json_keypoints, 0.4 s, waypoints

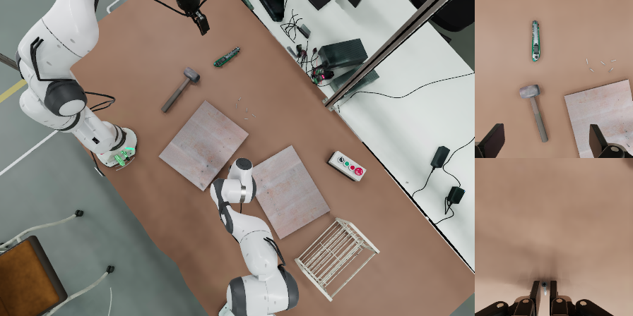R 243 -54 15, -45 -22 -87, 44 -90 0, 15. L 565 505 507, 2 -5 -100, -2 -100 5, 88. Camera 325 -31 1357, 7 9 -99, 78 -62 0
{"right": {"points": [297.2, -27.4, 118.9, 235.5, -38.0, 15.1, 250.6, -69.1, 15.0]}, "left": {"points": [562.5, 510.2, 626.5, 563.9, 450.4, 509.2, 566.1, 558.6, 504.2]}}

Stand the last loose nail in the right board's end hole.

{"right": {"points": [296.8, -27.0, 118.8, 238.3, -43.8, 14.9, 247.1, -62.1, 14.9]}, "left": {"points": [562.5, 510.2, 626.6, 563.9, 450.4, 509.3, 566.1, 558.6, 504.2]}}
